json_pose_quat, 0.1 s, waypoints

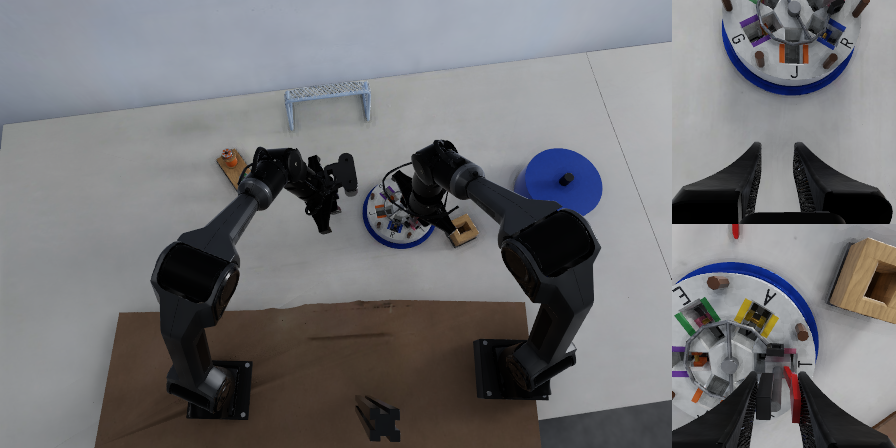R 313 -144 77, 0 -1 -100, -81 -58 0, 26. L 349 33 83, 3 -39 -92, -100 -8 0, 24. Camera -11 44 991, 33 -1 -95, -7 -100 -1
{"right": {"position": [0.313, -0.144, 0.077], "rotation": [0.002, 0.890, -0.456, 0.003], "gripper": 0.026}, "left": {"position": [0.349, 0.033, 0.083], "rotation": [0.137, 0.719, -0.665, 0.148], "gripper": 0.024}}

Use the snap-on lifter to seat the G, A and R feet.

{"right": {"position": [0.314, -0.143, 0.086], "rotation": [0.000, 0.891, -0.454, 0.001], "gripper": 0.024}, "left": {"position": [0.355, 0.008, 0.083], "rotation": [0.139, 0.721, -0.664, 0.142]}}
